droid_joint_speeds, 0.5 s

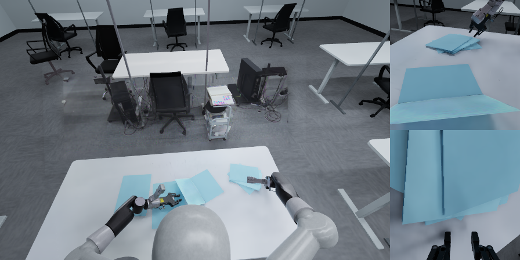R joints 91 54 -128 -60 25 11 28, 575 -492 29, 48 -13 -87, 86 -14 50, 29. L joints -31 55 57 -87 -46 2 -35, 446 111 59, 36 -83 -42, -91 -42 5, 25. Camera -45 -22 1183, 70 2 -71, 1 -100 -2

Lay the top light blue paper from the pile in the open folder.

[-0.05, -0.02, 0.01, 0.04, 0.02, -0.02, -0.03, 0.59, 0.00, 0.00, 0.00, 0.00, 0.00, 0.00, 0.00, 0.66]
